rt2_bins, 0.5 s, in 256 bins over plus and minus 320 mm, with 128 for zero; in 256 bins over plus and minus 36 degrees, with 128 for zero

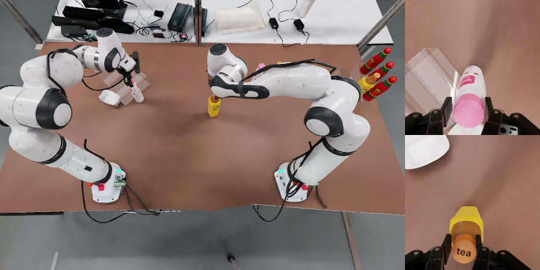R 407 -84 217, 2 -6 -100, -93 -37 0, 37. L 508 405 196, 0 -1 -100, -98 -20 0, 46. Camera -205 0 1213, 35 -1 -94, 0 -100 1

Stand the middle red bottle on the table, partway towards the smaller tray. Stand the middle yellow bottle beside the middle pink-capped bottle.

0 130 111 152 127 128 126 66 128 125 144 128 127 128 54
